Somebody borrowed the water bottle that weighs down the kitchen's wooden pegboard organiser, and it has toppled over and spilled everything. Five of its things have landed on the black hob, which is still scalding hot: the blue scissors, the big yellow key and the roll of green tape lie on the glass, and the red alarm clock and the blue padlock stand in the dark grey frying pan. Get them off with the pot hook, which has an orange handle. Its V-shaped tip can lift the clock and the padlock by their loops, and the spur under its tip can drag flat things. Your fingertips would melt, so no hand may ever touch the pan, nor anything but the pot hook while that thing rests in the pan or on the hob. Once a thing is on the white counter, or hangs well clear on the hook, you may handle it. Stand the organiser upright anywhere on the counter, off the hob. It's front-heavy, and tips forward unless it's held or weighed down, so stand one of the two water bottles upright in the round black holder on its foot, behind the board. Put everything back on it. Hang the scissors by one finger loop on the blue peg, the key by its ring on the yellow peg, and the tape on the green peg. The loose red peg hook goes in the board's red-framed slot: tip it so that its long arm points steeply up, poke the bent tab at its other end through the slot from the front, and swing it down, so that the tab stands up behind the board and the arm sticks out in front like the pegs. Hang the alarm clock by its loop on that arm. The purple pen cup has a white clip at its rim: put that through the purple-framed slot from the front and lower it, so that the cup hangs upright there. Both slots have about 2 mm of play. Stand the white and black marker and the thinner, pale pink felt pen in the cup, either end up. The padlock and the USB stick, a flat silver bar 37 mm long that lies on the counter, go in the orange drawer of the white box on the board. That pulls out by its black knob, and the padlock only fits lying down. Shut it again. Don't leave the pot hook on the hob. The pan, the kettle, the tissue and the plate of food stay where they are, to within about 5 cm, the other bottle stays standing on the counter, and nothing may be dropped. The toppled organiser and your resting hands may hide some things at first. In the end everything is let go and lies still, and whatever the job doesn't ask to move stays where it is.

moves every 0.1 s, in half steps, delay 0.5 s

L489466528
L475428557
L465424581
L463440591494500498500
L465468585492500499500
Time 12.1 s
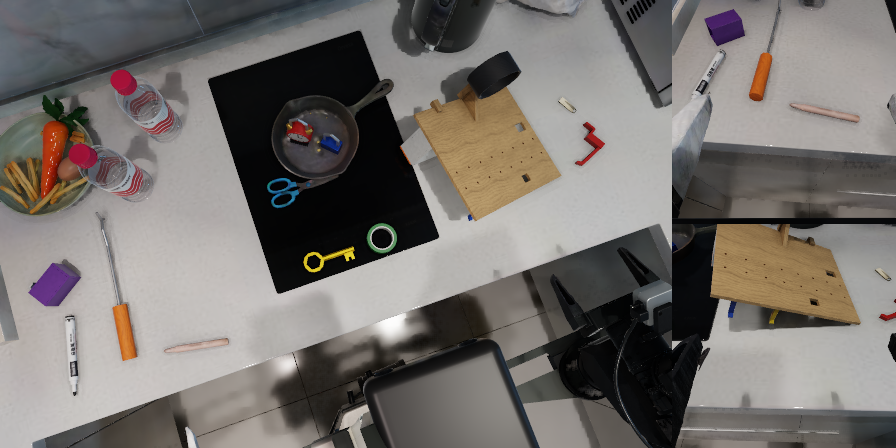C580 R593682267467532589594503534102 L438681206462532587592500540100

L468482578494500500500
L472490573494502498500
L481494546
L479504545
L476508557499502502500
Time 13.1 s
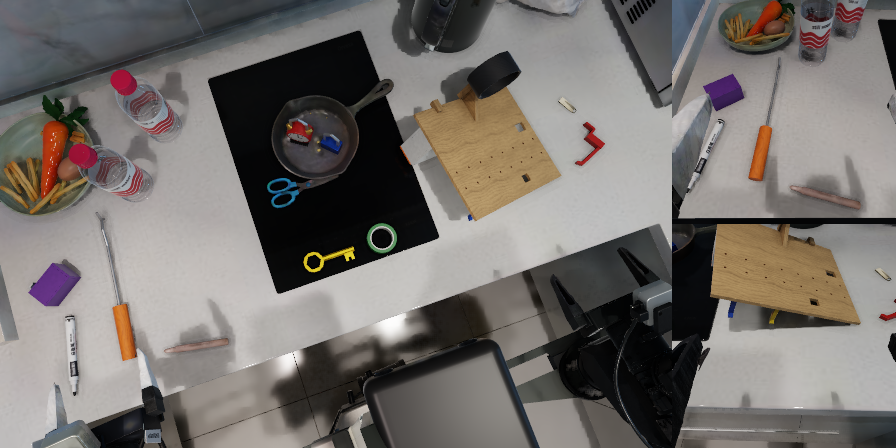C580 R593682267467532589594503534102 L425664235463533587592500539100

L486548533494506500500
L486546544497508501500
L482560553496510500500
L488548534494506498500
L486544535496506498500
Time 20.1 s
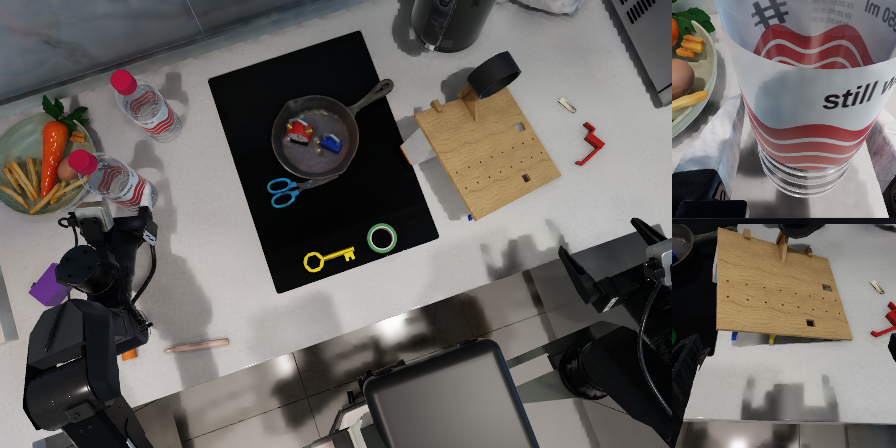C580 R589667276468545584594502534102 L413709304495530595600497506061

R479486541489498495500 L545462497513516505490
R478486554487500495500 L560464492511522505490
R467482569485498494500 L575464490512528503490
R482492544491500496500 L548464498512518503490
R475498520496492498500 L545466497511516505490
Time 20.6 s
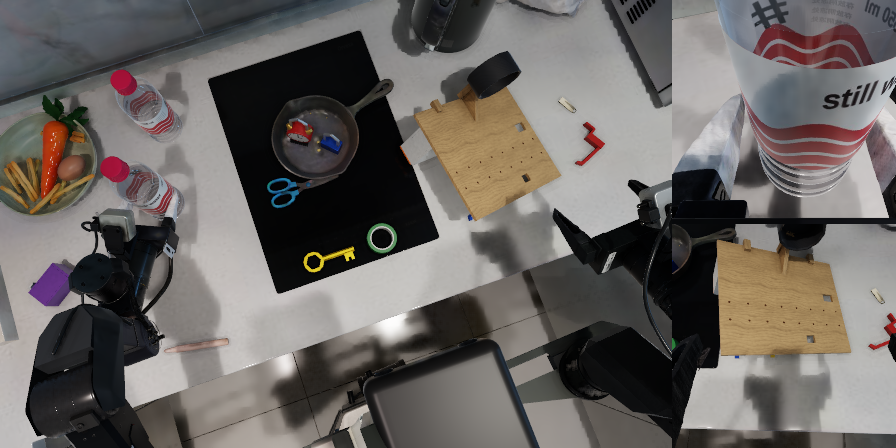C580 R585659287471554579594502534102 L426707301511529595599496490061

R464500504496484498500 L561466493511522505490
R453500504497478497500 L578468489512528503490
R449502498499476497492 L581468488513530501490
R447504491498474499492 L576468488512528503490
R447502487498472499495 L574468487512526503490
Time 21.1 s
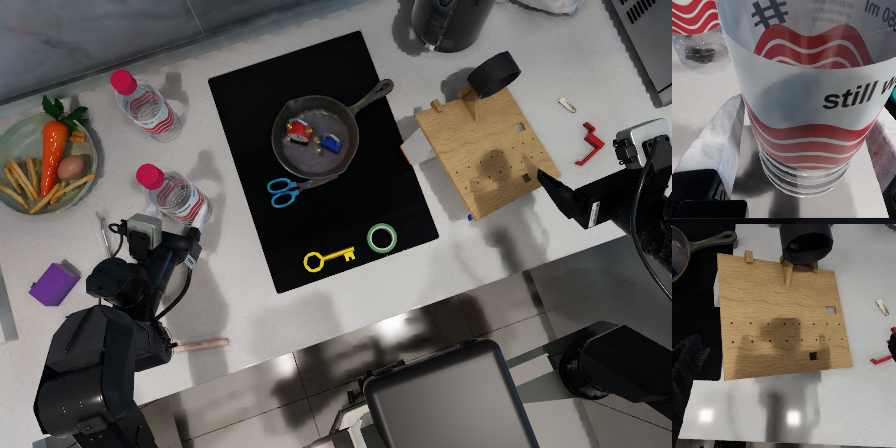C580 R580656298472562573594501535102 L439707298526528592597496474061

R447502487500474500495 L577470486511528500490
R445502486500474500495 L577472486511528500490
R447502487500474500500 L577472486510528502490
R446502489500474500495 L579472487511528500490
R446502489500474500495 L578470489511528500490
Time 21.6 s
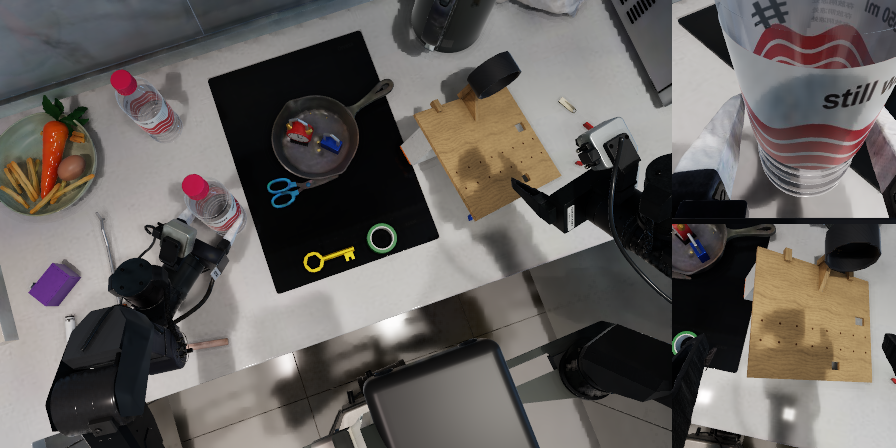C580 R569657297460564565586500552094 L456706293545528585589496454061

R446502489498472499500 L577470491511528500490
R447502487498474499495 L578470489512528498490
R446502489500474500495 L578468489513528499490
R445502486500472500500 L578472489512528498490
R447504487499474497495 L578474489510528498490
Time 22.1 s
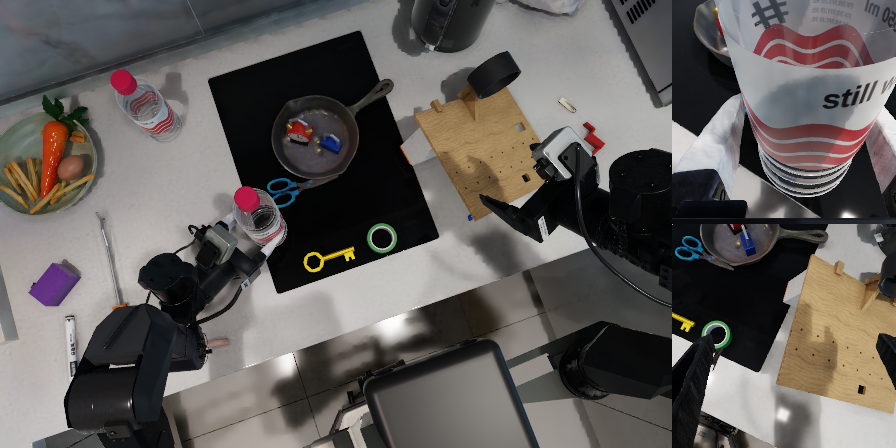C580 R557658294447565555572500569087 L475706288564527572576495435061

R449502488501474498495 L578472489512528498490
R447504487498474499500 L579474487512528498490
R440504484498470499495 L550474495510518496490
R430506482499464497495 L520476504510508496490
R453504487498478499500 L503476508510502498490
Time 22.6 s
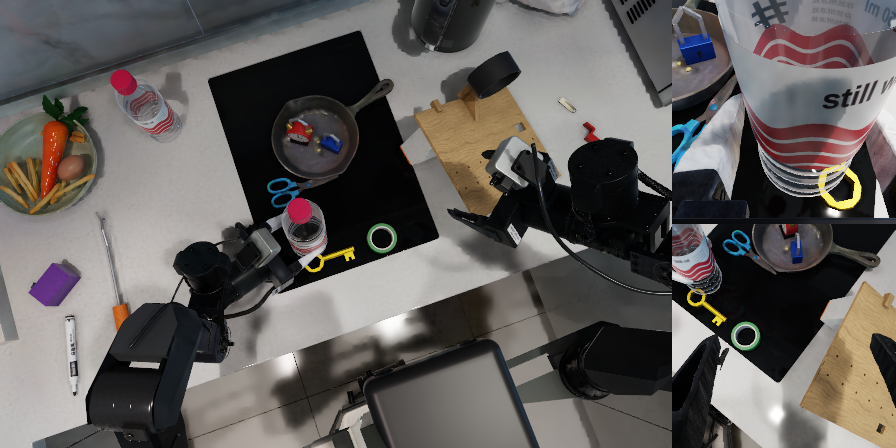C580 R544658291436565541554499584080 L493705284578527556559495420061

R451504488498478499495 L501476509510500498490
R438502483500468500495 L499476508510500498490
R453502489500478500500 L498476510512500498490
R459508490497480497495 L500480506509500499490
R456504486499476497495 L500486504
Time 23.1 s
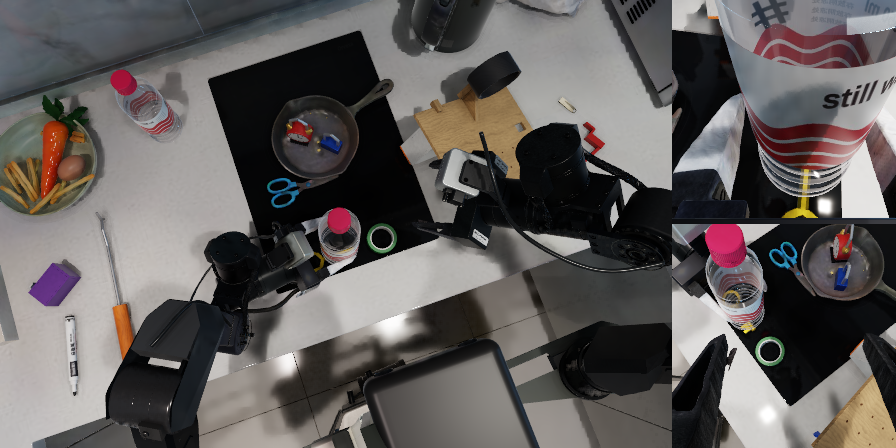C580 R530659288429566524531499595072 L505705280586526544547495412061

R452496491500478500500 L499492502
R471504492498486499500
R474502494500490500495
R475502492500488500495
R475498492500488500500
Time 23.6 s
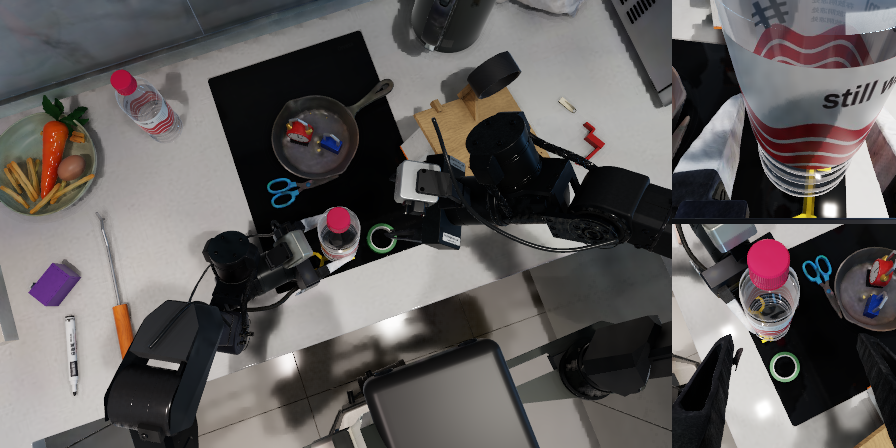C580 R519660284426567508511500599064 L505703281586524545547497412061

R481502494500490500500
R483502495500490500500
R484502496498492499500
R483500495498492499500
R483502493500492500500
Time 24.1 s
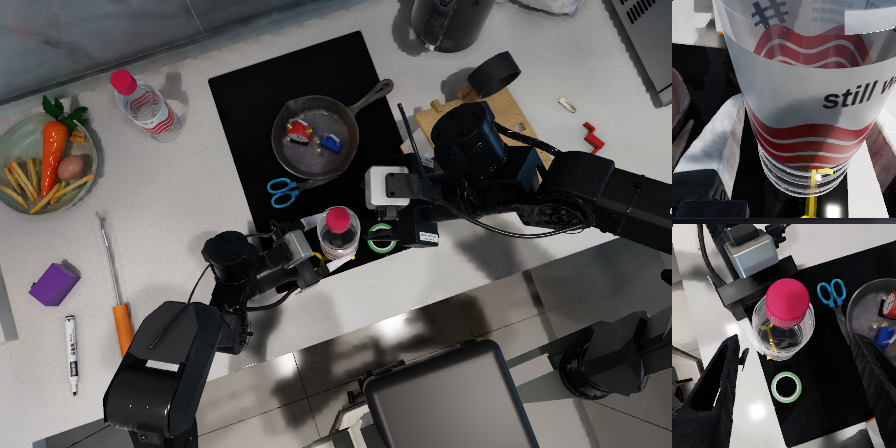C580 R511660283426567499499499600059 L505702282586524545547498412061

R487500495500494500500
R495500496
hold
hold
hold
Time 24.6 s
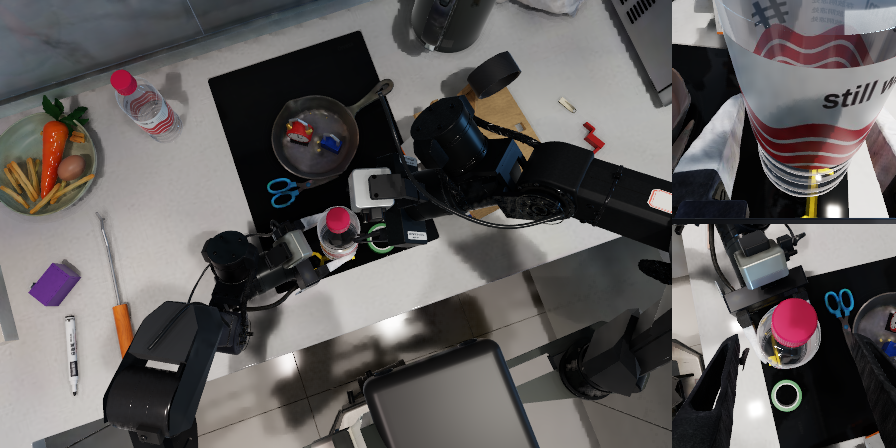C580 R507660282426567494492500600058 L505702282586524545547498412061

R491512496
R484522496
R484526496
R493520497
R494516498
R492514499
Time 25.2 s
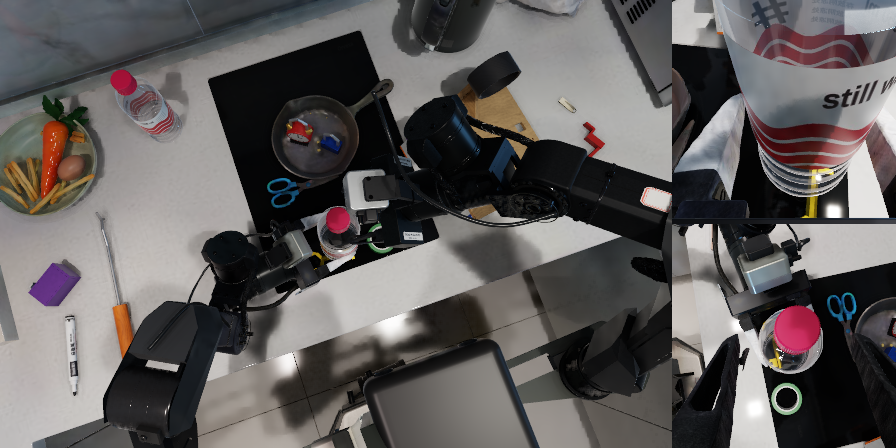C580 R506660282426567492490500599058 L505702282586524545547498412061

R493516497
R493516497
R493516497
R492516499
R494512498500500500460
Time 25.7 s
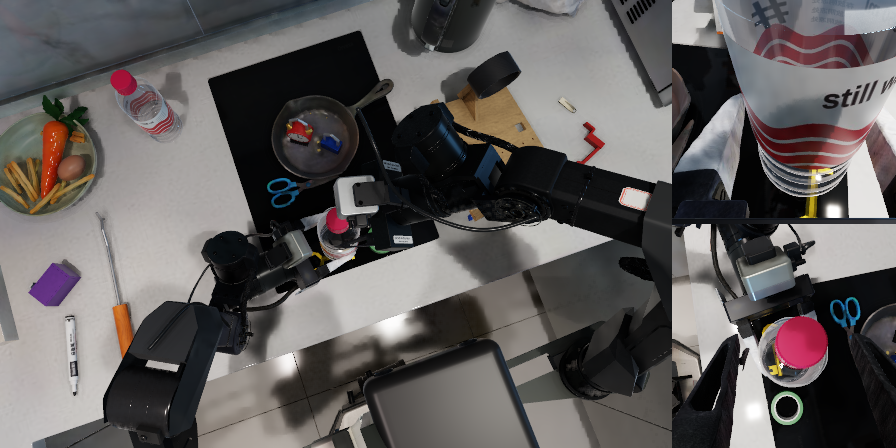C580 R503664281426567492489500599058 L505702282586524545547498412061

R498506499500500500460
R500502500501500498460
R500502500501500498468
R501502498500500500468
R501504498498500499468
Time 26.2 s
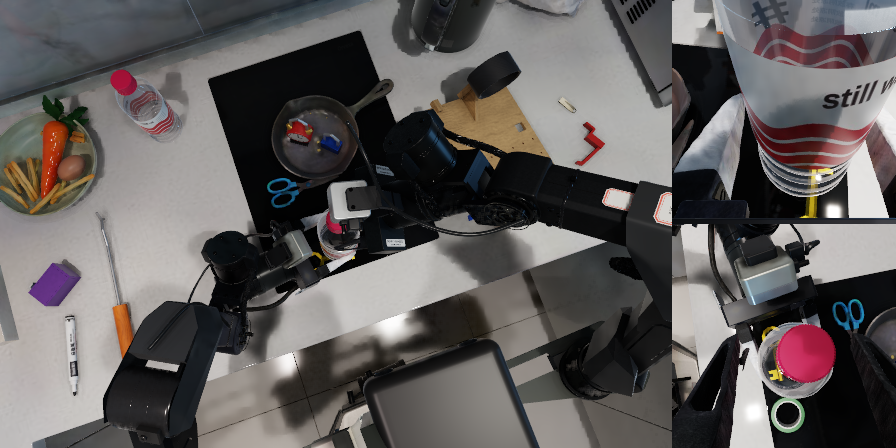C580 R501667280426567492489500599051 L505702282586524545547498412061

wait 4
L500500500500500500535
L500500500500500500535
L500504500498500499528
R497484503 L502516496493500501508
R495474507505502509490 L502516496493500501500
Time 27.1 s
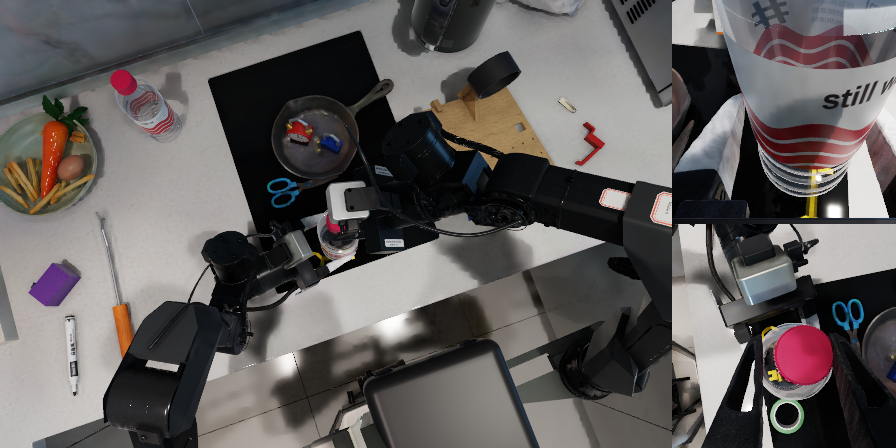C580 R501667280426567492489499599033 L505702281586524545547499412061

R496482505504502506490 L501510498
R497494501 L500506500
hold
hold
hold
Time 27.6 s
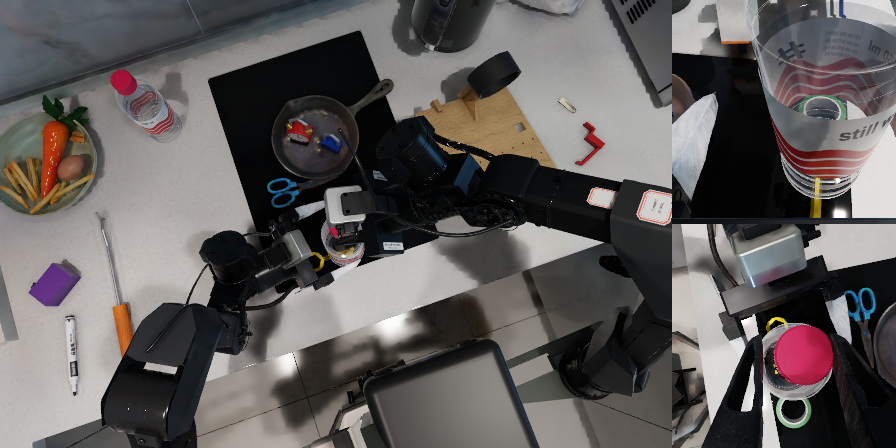C580 R502671280429570491488502599033 L505700282586522546547501412094

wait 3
R510480498 L474500485
R519460497 L447500472
R519450497 L439500469
R535450495501504503490 L458496481507500505500
R555458488499508502490 L475496487510502506500
R569460485500508500490 L480496490508502506500
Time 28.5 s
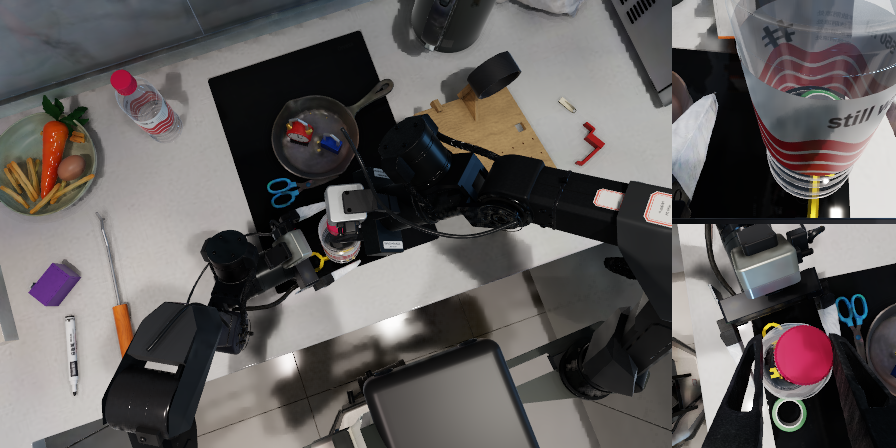C580 R502669280428569492489500599033 L505701282586523545546499411094

R549474492 L488498493505502504500
R549476496500506500490 L507498503511502511494
R559476498498510499490 L523496512517504516494
R569470496500512500490 L531492513519506517500
R569468505502516501490 L534492516521508517495
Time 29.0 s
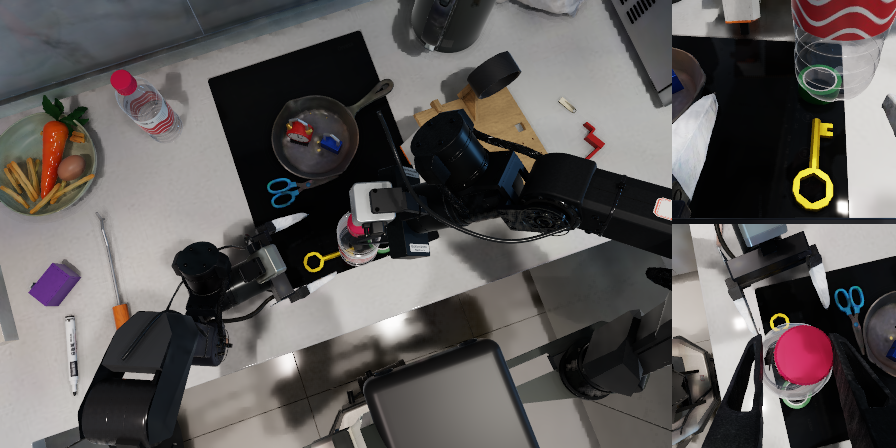C580 R510659278427568494492501600033 L495701277586523545546504411094

R573476513500520500490 L536492517523508518495
R563484515501520498490 L533492516520506515500
R563488521501524498490 L533494516520506515494
R565490531500528500490 L536496517521506517494
R559492529500524500490 L533494514518506514500
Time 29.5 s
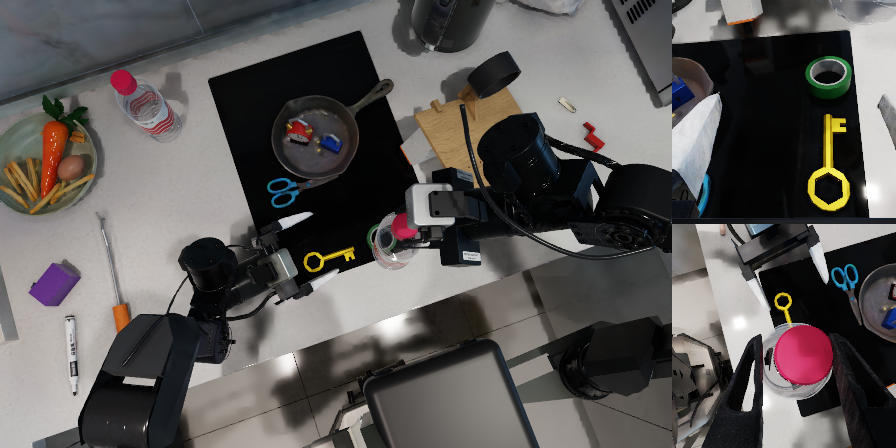C580 R523652276427568499499501600032 L498702278584529546542519411088

R558492533500526500490 L533496514519506517495
R560496538498530499490 L535498519522506520495
R553498535501526498490 L533496514518506514500
R552498537501528498490 L535496514518506514495
R556498543498532499490 L536500517522506520495
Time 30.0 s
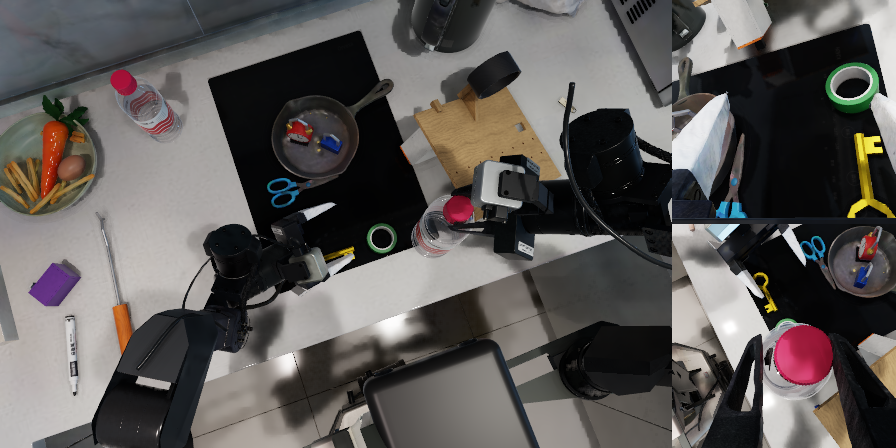C580 R539648281428568513518500598032 L506700283582533547533541415080

R548500537501526498490 L533498514517506516500
R547500543501526498490 L533496514517508516494
R551500549500530500490 L535498519522508520495
R544500544501528498490 L533496514518506514500
R542500545500528500490 L534498512518506514495
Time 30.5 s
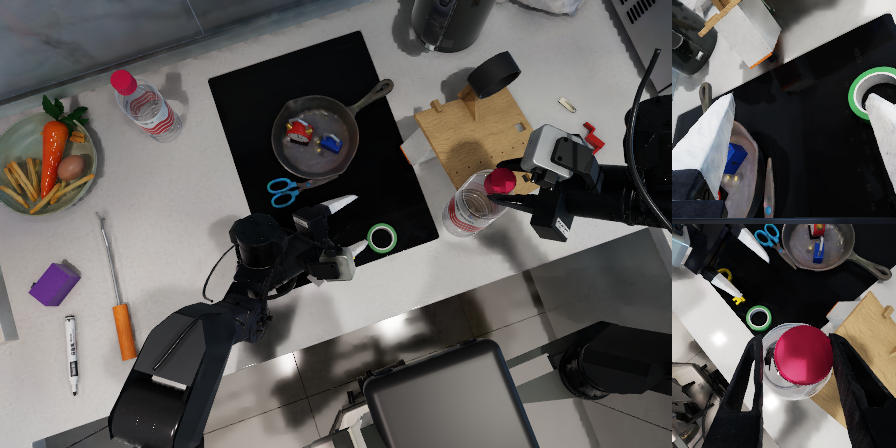C580 R551646290432568529540501592032 L513700288578537550521560423072

R548500552500530500490 L536500517522506520495
R542500545501526498490 L533498514517506516500
R542500545501526498490 L533498514516506513494
R548500552500530500490 L534498518520506519494
R545500549503526499490 L531498513517506516500
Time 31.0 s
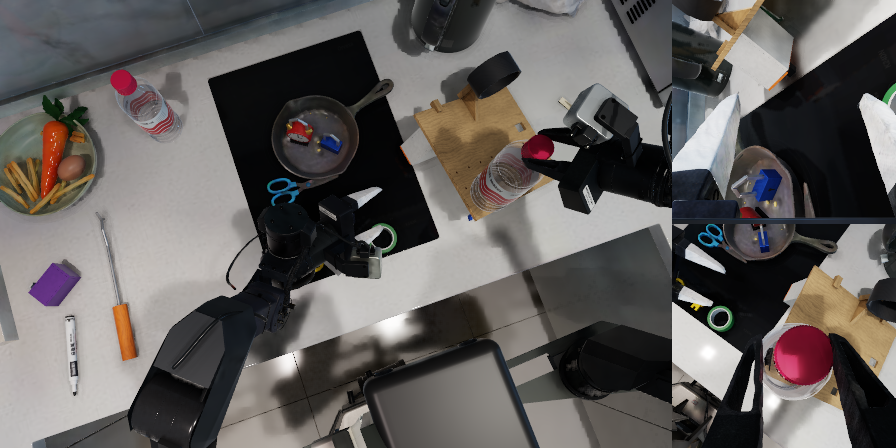C580 R562646300441568543560501580032 L521699292575540553507574433065

R542504550503526499490 L534498512518506514495
R547504554500528500490 L534500516521506517495
R545504553501526498490 L534500512517506516500
R545506558501526498490 L534500512517506516494
R547506560501526498490 L533498516519506517495
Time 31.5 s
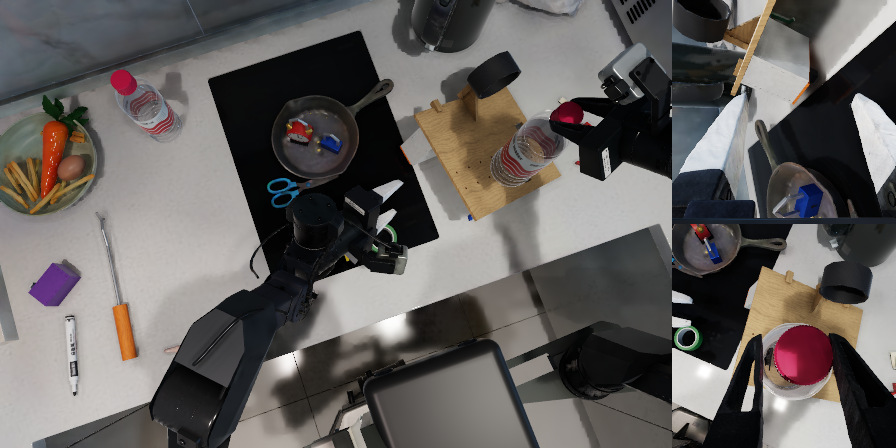C580 R572646311453568556577501564032 L528699296571542556492585447057

R546506562501526498490 L533498514517506516500
R545508564501526498490 L533500514517506516495
R542510567502524501490 L535500514519506517495
R542512567503524499490 L535500514519506517500
R537518567501520498490 L523502507511504509500
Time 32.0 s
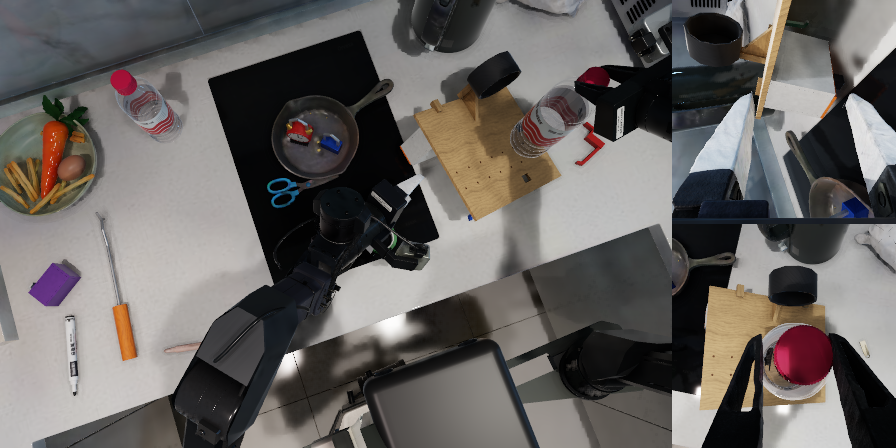C580 R582647323466568564589501546032 L535698300568542560477590463049

R532520569501518498490 L511502500
R530520569501516498490
R526524569501512498490
R521528569503510499490
R519530569503510499490
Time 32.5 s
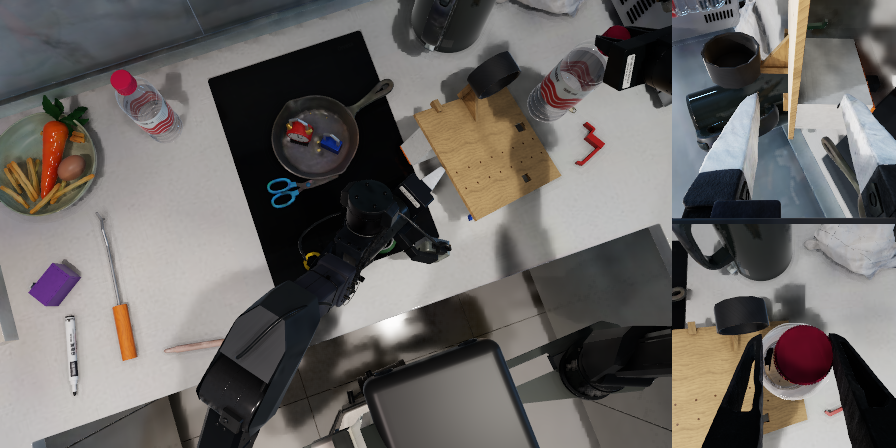C580 R592650338480568570596501527032 L542698304565542564463590479043

R514520545501508498490
R511514537
R510508534503504499490
R510510534
R509512530500504500490
